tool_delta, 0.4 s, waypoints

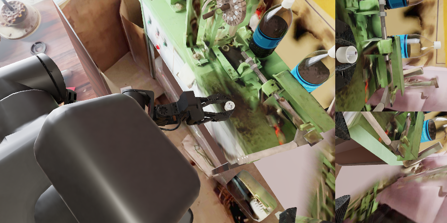R 382 676 -61, 48 61 64, 80 0 -60, 95. L 218 754 279, 96 20 21, 22 0 -98, 30. Camera 957, 0 95 32, 100 0 0

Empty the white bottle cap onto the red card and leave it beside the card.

L465435410517499496489
